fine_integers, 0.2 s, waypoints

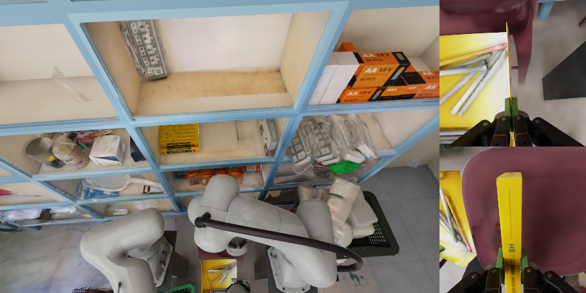R 86 6 -347, 1 -9 -100, 100 2 1, 22. L -116 -94 -469, 59 3 -80, 3 -100 -1, 3. Camera -128 -15 984, 53 3 -85, 3 -100 -1
8568,636,-34680,21504,21902,-907,2217,-11575,-9379,-46928,-29669,-464,-9754,292

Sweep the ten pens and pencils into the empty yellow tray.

13036,698,-34491,21209,22141,-1100,19,-11579,-9371,-46932,-29682,-481,-9754,42
